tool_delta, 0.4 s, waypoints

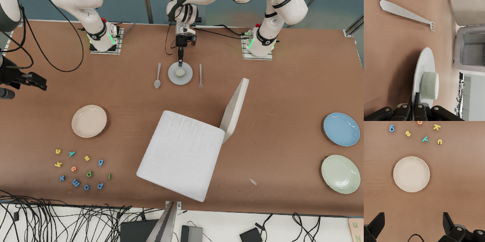R -545 597 327, -8 99 9, -100 -8 3, 89. L -8 1002 719, -6 45 -89, -2 -89 -45, 5. Camera 1030, 0 95 32, 100 0 0

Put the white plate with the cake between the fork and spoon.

L505498500500500501497
